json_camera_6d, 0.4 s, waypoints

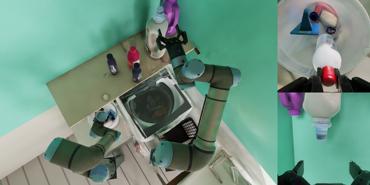R 144 -324 777, -27 -95 17, -96 26 -8, 88. L -368 198 1396, -34 9 93, -50 83 -27, 27. Camera 1750, 0 -32 -95
{"right": {"position": [0.144, -0.324, 0.777], "rotation": [-0.033, 0.189, 0.981, -0.962, 0.259, -0.083], "gripper": 0.088}, "left": {"position": [-0.368, 0.198, 1.396], "rotation": [0.797, 0.555, 0.238, -0.495, 0.827, -0.267], "gripper": 0.027}}

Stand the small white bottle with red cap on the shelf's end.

{"right": {"position": [0.144, -0.324, 0.777], "rotation": [-0.033, 0.189, 0.981, -0.963, 0.258, -0.082], "gripper": 0.087}, "left": {"position": [-0.357, 0.234, 1.321], "rotation": [0.627, 0.731, 0.270, -0.698, 0.681, -0.221], "gripper": 0.008}}
